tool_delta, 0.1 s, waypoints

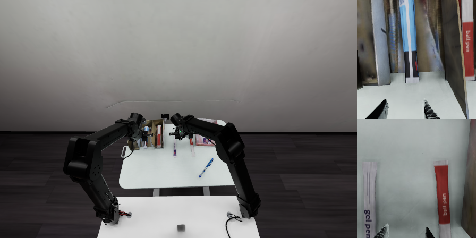R 14 780 500, 0 95 32, 100 -1 3, 34. L -249 743 465, -1 95 32, 100 1 0, 33. Camera 863, -2 77 64, 100 3 0

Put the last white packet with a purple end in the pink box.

R475450524497500509501 L500500500500499499502
